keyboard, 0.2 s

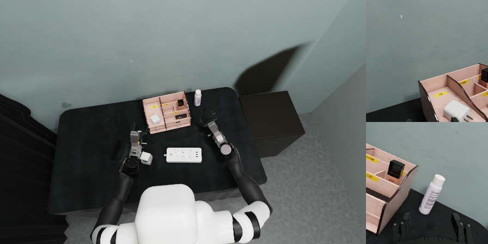R 121 1112 593, -39 9 92, 85 -35 40, 72. L -267 1082 518, 5 17 98, 99 12 -7, 70. Camera 1240, -2 89 45, 100 2 0

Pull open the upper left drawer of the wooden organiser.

L> d27 f2 s7 k5 q5 l4 x13
